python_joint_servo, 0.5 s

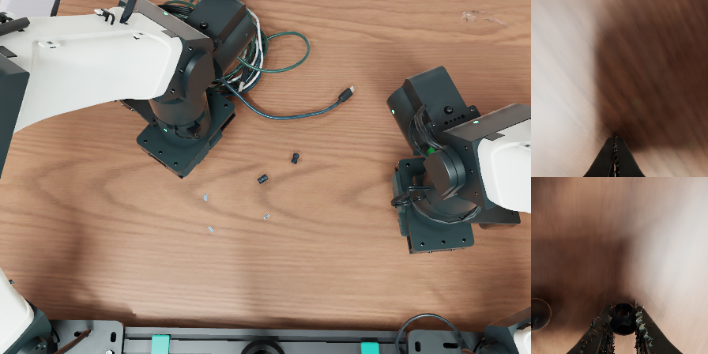R joints 25 82 29 -35 -1 107, 166 -176 13, 0 0 -100, -99 -13 0, 14. L joints -33 106 57 -42 1 -87, 248 95 13, -1 1 -100, 81 -58 -2, 2. Camera -8 -9 685, 32 2 -95, 3 -100 -1
right.servo_j([0.428, 1.429, 0.500, -0.618, -0.014, 1.865])
right.gripper.move(0.014)
left.servo_j([-0.581, 1.850, 0.990, -0.726, 0.014, -1.520])
left.gripper.move(0.002)

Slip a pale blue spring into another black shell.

right.servo_j([0.301, 1.206, 0.525, -0.543, -0.326, 1.450])
right.gripper.move(0.007)
left.servo_j([-0.412, 1.531, 0.852, -0.567, 0.359, -1.190])
left.gripper.move(0.000)
